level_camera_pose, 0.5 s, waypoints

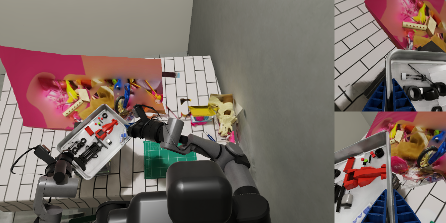R -190 988 400, -75 54 38, 63 38 68, 9. L -464 991 261, -37 72 59, 65 -25 72, 9. Camera 1285, 0 90 43, 100 0 0
R452747350425554538563538568009 L384748315463572559565475572009

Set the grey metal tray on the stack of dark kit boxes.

R447749349424555535560538570000 L380749312460572558562475574000
